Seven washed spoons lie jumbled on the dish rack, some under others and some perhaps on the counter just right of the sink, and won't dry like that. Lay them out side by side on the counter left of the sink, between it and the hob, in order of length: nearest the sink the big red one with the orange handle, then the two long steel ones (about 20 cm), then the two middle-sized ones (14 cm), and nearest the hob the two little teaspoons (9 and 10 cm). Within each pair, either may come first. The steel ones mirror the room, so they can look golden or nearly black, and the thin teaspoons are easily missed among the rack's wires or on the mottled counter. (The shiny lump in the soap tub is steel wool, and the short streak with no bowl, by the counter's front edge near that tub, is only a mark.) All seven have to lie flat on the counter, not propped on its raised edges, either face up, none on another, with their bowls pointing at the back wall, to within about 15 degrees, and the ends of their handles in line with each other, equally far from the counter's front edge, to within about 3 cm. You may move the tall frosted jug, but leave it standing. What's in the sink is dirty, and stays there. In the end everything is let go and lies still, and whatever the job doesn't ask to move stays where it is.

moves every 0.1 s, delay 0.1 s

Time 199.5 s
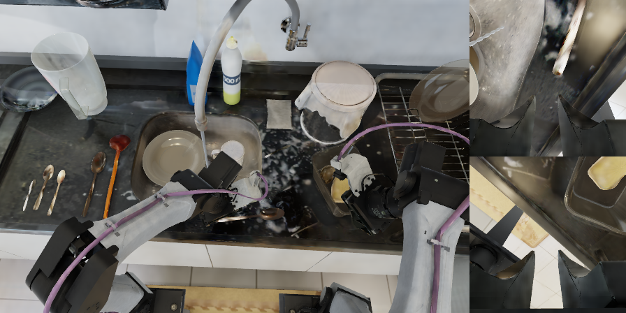C562 R569669303470591527575505566025 L489702317526595518532509406024

R525478500504510500500 L541497504500509500500
R524479500504510500500 L538497502499509500500
R521481500504509500500 L534497501499508500500
R518482500504507500500 L529497500499507499500
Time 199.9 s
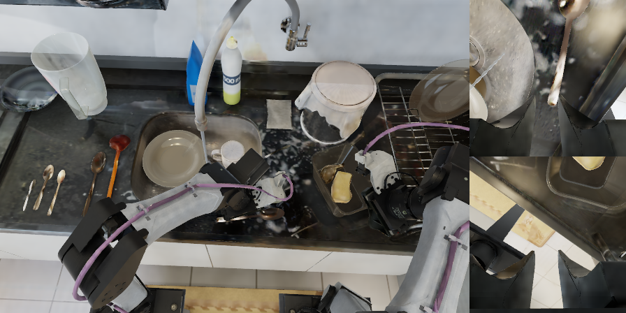C562 R576666302472591530582507557025 L501702319526595514523508403024

R512485501504504499500 L520497499500505499500
R510486501504504499500 L516498498500505499500
R509486501503504499500 L515498497499505499500
R510486501503505499500 L516498497499505499500
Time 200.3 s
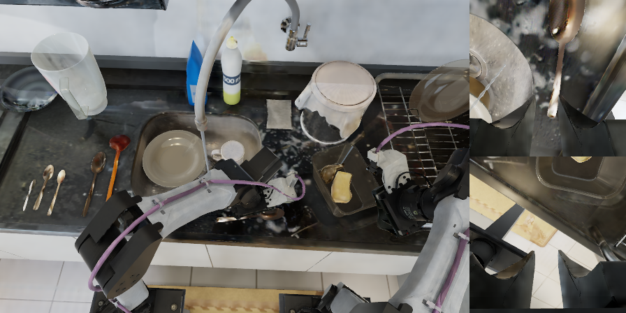C562 R579665301473591531584507554025 L506702319527596512519507402024

R509486501503504499500 L515498497499505499500
R509487500503504499500 L514498497500505500500
R508487500503504499500 L514498497500505500500
R508487500503504499500 L514498497500505500500
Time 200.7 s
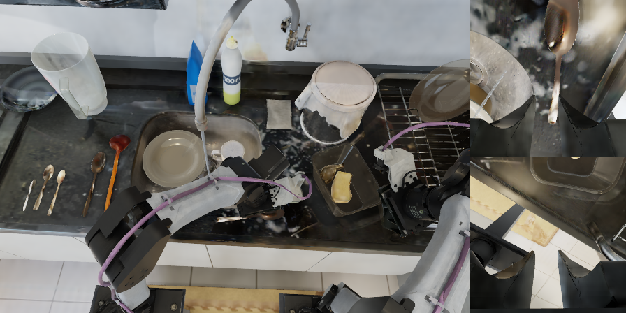C562 R581664301473591532586507551025 L510702320527596510515506401024

R508487500503503499500 L513498497500504499500
R506488500504503499500 L509498497500503499500
R505489501504502499500 L506498496
R503489501504502499500 L505498496
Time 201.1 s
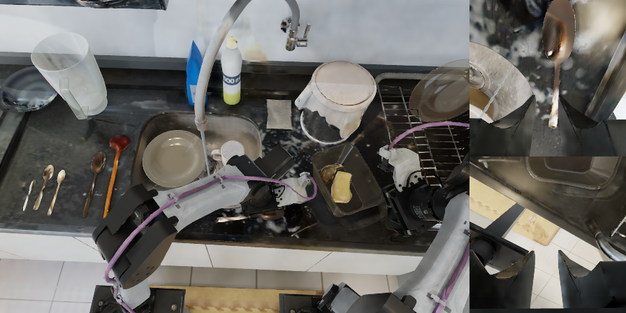C562 R582663301473591532587508549025 L512702320527596509514505401024

R503489501503501499500 L505498496
R503489501503501499500 L505498496
R503489501503502499500 L504499496
R503492501503501499500 L502499498
